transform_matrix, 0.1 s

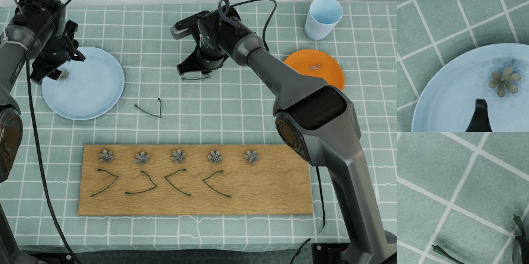R 452 -37 16, 19 8 -98, 42 -91 1, 1. L 433 278 70, 10 18 -98, 89 -46 1, 43. Camera -2 10 847, 34 -3 -94, -3 -100 2
right matrix: 0.885 0.425 0.192 0.452 0.417 -0.905 0.081 -0.037 0.208 0.008 -0.978 0.016; gripper: 0.001
left matrix: 0.447 0.889 0.098 0.433 0.871 -0.458 0.179 0.278 0.204 0.006 -0.979 0.070; gripper: 0.043

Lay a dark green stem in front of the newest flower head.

right matrix: 0.887 0.421 0.191 0.445 0.413 -0.907 0.082 -0.040 0.208 0.006 -0.978 0.055; gripper: 0.000
left matrix: 0.447 0.889 0.098 0.433 0.871 -0.457 0.179 0.278 0.204 0.006 -0.979 0.070
